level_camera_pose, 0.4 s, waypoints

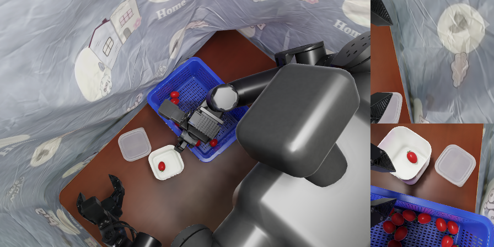R -8 1119 189, -22 97 -4, 52 15 84, 45. L -298 1099 47, -44 58 69, 84 -1 54, 103. Camera 1273, 0 98 22, 100 0 0
R498780297478597496552515584045 L425775262456558569584499554103

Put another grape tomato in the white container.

R520780319487599507582507556045
